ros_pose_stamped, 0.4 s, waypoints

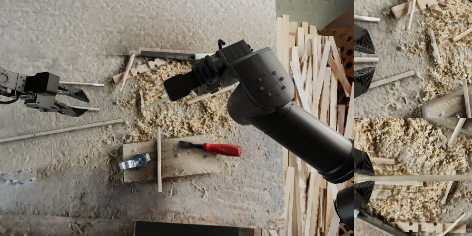R 537 32 111, 15 21 -97, 84 48 24, 9. L 461 373 70, 4 -47 -88, -100 0 -5, 23. Camera 295 58 761, 21 3 -98, 7 -100 -2
right_pose: {position: {x: 0.5366, y: 0.0315, z: 0.1114}, orientation: {x: 0.491, y: 0.862, z: 0.129, w: 0.013}}
right_gripper: {position: 0.0092}
left_pose: {position: {x: 0.4614, y: 0.3729, z: 0.0695}, orientation: {x: 0.681, y: -0.691, z: 0.186, w: 0.155}}
left_gripper: {position: 0.0233}

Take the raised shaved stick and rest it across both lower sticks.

right_pose: {position: {x: 0.5384, y: 0.0308, z: 0.1131}, orientation: {x: 0.489, y: 0.863, z: 0.128, w: 0.018}}
right_gripper: {position: 0.0000}
left_pose: {position: {x: 0.4611, y: 0.3680, z: 0.0967}, orientation: {x: 0.680, y: -0.692, z: 0.190, w: 0.153}}
left_gripper: {position: 0.0295}
